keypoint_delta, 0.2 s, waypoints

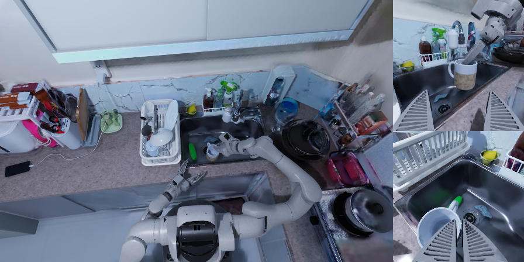R 115 1158 592, -44 80 42, 67 -1 74, 11. L -13 1175 466, 61 22 76, 78 1 -62, 118. Camera 1462, -1 85 52, 100 1 0

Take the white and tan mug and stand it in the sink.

R513506512505498508490499491 L482499475500501508486503504
